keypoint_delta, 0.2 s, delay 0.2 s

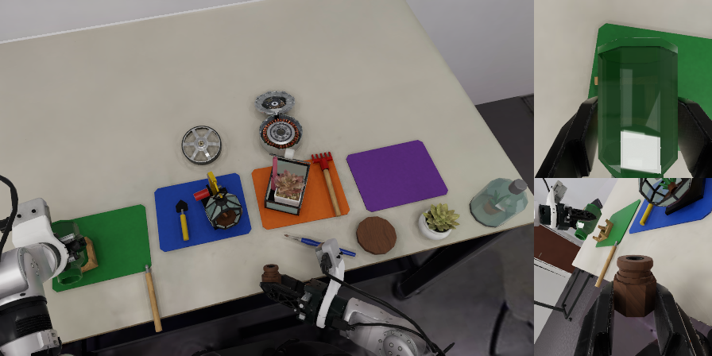R 5 651 157, -89 17 43, 40 75 52, 30. L -351 644 217, -19 87 46, 92 0 39, 50. Camera 712, 0 88 48, 100 0 0

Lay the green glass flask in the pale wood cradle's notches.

R500500500511522516488477485 L496498498457501482535500514
